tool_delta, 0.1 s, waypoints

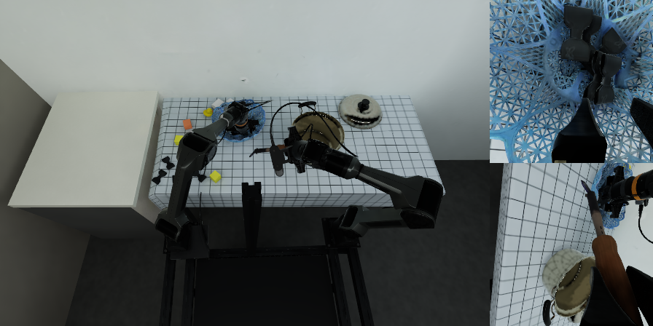R 130 732 428, -17 81 56, -23 -59 77, 30. L -25 960 657, 8 95 31, 98 -14 16, 50. Camera 1008, -2 89 46, 100 2 0

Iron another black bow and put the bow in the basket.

R500500500500501499470 L496485447507498486501
